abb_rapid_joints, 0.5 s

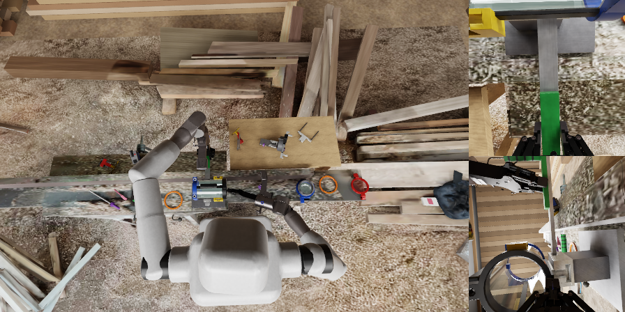R joints -12 31 -30 -96 95 35 19, 294 24 121, 33 94 -9, -7 -7 -100, 0. L joints -88 13 120 -49 -5 -59 -64, 464 128 118, -24 -1 -97, 1 100 -1, 24. Camera 55 -8 1349, 32 0 -95, -3 -100 -1
T_ROB_R: MoveAbsJ [-12.2,30.7,-29.7,-95.7,94.7,35.4,18.9], vmax, fine, tool0;
T_ROB_R: g_MoveTo 0.0;
T_ROB_L: MoveAbsJ [-87.8,12.9,120.4,-48.8,-4.6,-59.4,-63.6], vmax, fine, tool0;
T_ROB_L: g_MoveTo 24.0;

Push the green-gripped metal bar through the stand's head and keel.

T_ROB_L: MoveAbsJ [-91.2,15.0,124.8,-56.2,-4.5,-55.6,-59.4], vmax, fine, tool0;
T_ROB_L: g_MoveTo 0.0;
